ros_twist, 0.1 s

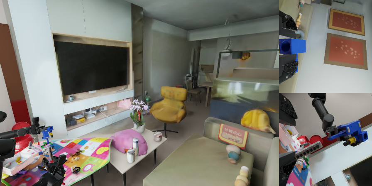R 308 -109 197, 29 95 10, 86 -22 -47, 56. L 427 40 384, 5 -97 24, -98 0 18, 32. Camera -243 -1218 1021, 89 39 -24, 41 -91 0

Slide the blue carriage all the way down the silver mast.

right_twist: {linear: {x: 0.009, y: 0.023, z: 0.113}, angular: {x: 0.72, y: -0.01, z: -0.02}}
right_gripper: {position: 0.055}
left_twist: {linear: {x: -0.042, y: -0.033, z: -0.021}, angular: {x: -0.58, y: 0.31, z: 0.39}}
left_gripper: {position: 0.000}
